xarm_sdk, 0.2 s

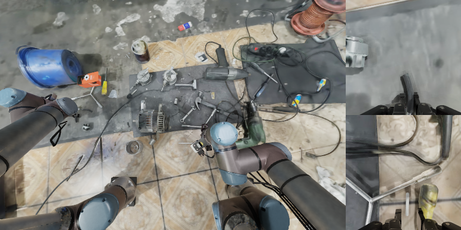R 286 -123 48, -1 0 -100, -99 -11 1, 25. L 421 657 17, 0 0 -100, 1 100 0, 13. Camera 258 40 739, 23 1 -97, 0 -100 -1
right.set_servo_cartesian([286.1, -122.7, 48.0, 179.6, -0.2, -83.7])
right.set_gripper_position(241)
left.set_servo_cartesian([421.2, 657.5, 17.3, -179.9, 0.1, 179.5])
left.set_gripper_position(130)

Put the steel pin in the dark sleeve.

right.set_servo_cartesian([287.9, -121.7, 30.4, 179.6, -0.2, -84.0])
right.set_gripper_position(152)
left.set_servo_cartesian([421.0, 657.4, 17.1, -179.9, 0.1, 179.5])
left.set_gripper_position(0)
